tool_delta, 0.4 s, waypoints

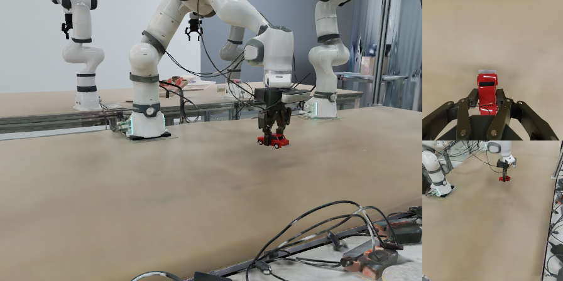R 210 298 1156, -1 100 3, -76 2 -65, 39. Camera 376, 0 25 97, 100 0 0

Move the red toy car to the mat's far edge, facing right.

R582619501495497431461
